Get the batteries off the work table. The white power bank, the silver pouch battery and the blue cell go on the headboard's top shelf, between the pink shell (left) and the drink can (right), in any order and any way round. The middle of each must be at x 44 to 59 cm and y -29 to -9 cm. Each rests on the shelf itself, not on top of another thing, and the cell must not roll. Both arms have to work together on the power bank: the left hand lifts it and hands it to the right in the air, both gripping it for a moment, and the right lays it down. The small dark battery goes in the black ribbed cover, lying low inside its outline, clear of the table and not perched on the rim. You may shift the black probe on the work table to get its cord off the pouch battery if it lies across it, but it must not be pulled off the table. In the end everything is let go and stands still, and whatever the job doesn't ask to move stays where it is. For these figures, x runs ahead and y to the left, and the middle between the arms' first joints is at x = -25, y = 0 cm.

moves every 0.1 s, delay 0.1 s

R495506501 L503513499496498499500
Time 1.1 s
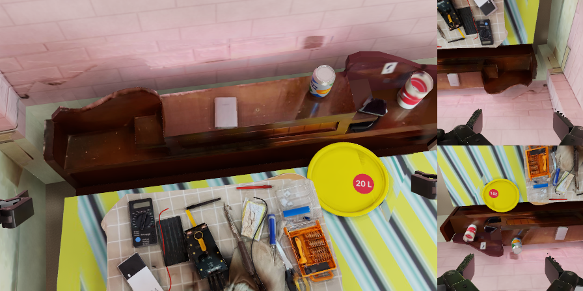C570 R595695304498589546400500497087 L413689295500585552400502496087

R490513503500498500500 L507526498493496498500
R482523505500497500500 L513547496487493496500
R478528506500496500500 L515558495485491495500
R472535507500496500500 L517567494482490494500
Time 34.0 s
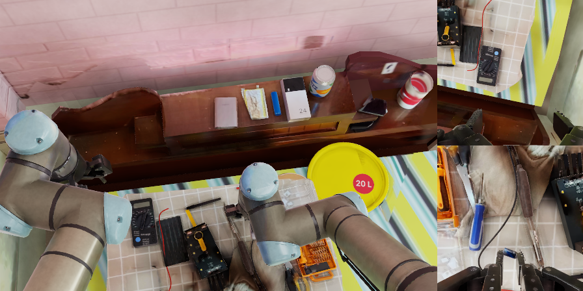C570 R518804310500600500401500487018 L426757318500600500405500468088

R428500492
R429500492
R429501492
R429501492
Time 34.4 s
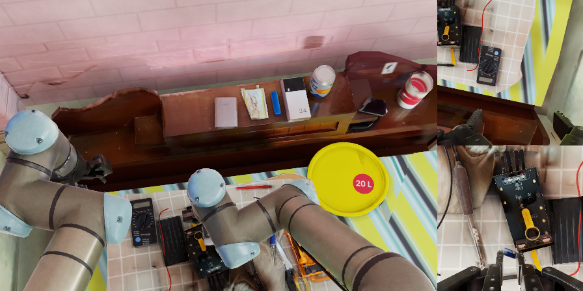C570 R492804307500600500401500487018 L426757318500600500405500468088

R438512492
R448522494
R471529496
R485526499
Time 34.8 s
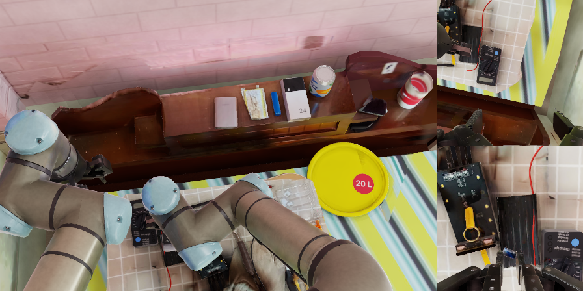C570 R471809304500600500401500487018 L426757318500600500405500468088

R498516499
R499508499
hold
hold
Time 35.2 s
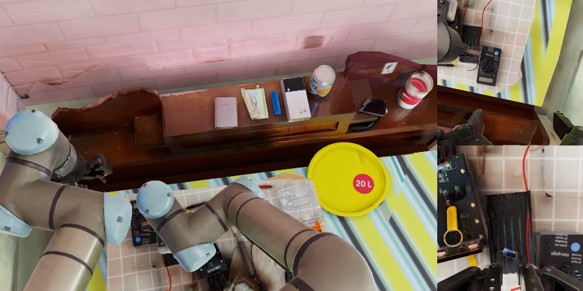C570 R469814304500600500401500487018 L426757318500600500405500468088

hold
R500506500
R500511500
R501515500
R501514499
R501511499
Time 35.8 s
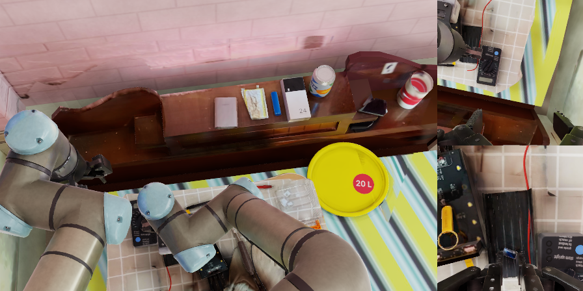C570 R469818304500600500401500487018 L426757318500600500405500468088

R500508500
R500505500500500500514
R500503500500500500508
R500501500500500500508
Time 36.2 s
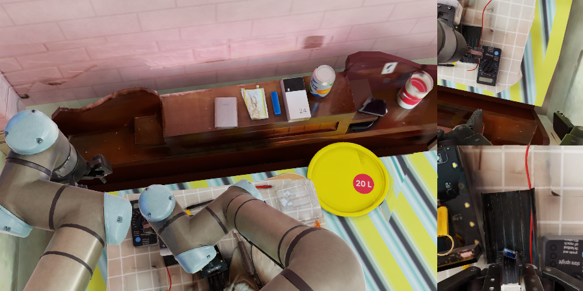C570 R469821304500600500401500487021 L426757318500600500405500468088

hold
hold
hold
hold
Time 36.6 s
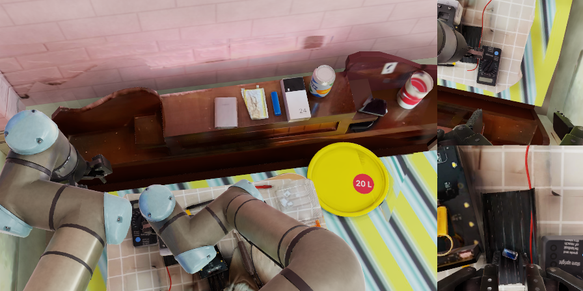C570 R469821304500600500401500487026 L426757318500600500405500468088

R500487501
R500474501
R499454505501500500521
R498444508501500500521
R498448509501500500533
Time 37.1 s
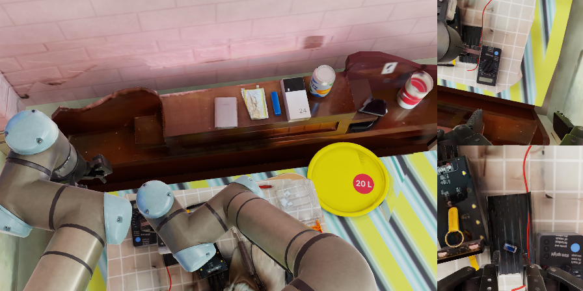C570 R469811304500600499401500487033 L426757318500600500405500468088

R499460507500500500520
R500480504500500500512
R499490503
R499498501
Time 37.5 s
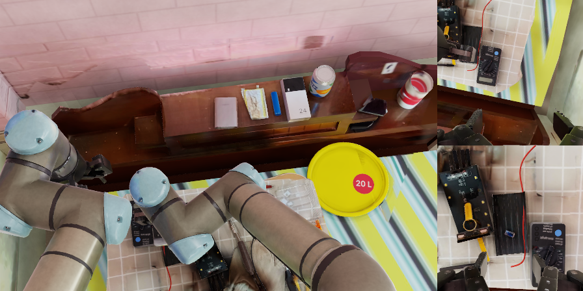C570 R469799306501600499401501487060 L426757318500600500405500468088

R499498501
hold
hold
hold
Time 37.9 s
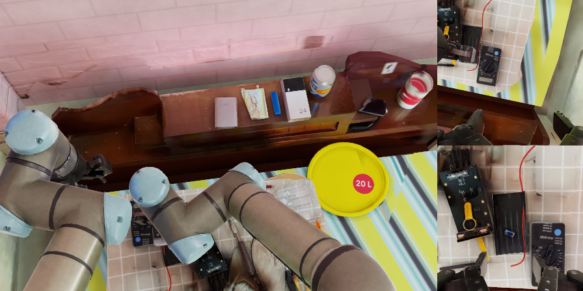C570 R469799306501600500401501487060 L426757318500600500405500468088

hold
hold
hold
hold
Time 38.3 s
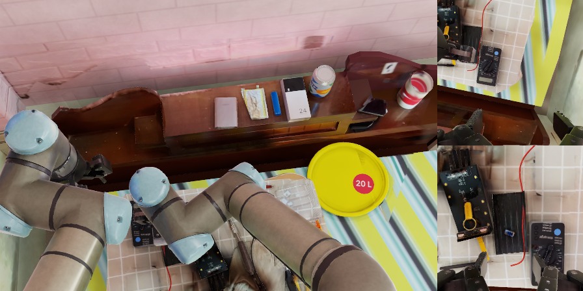C570 R469798306501600500401501487060 L426757318500600500405500468088

hold
hold
hold
hold
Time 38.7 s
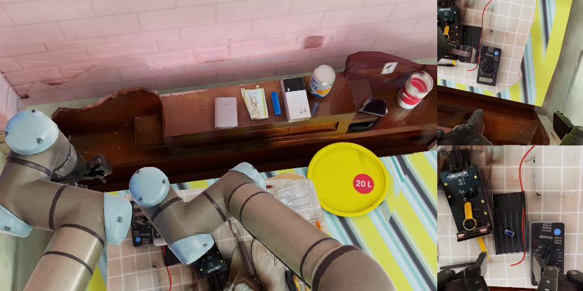C570 R469798306501600500401501487060 L426757318500600500405500468088

done
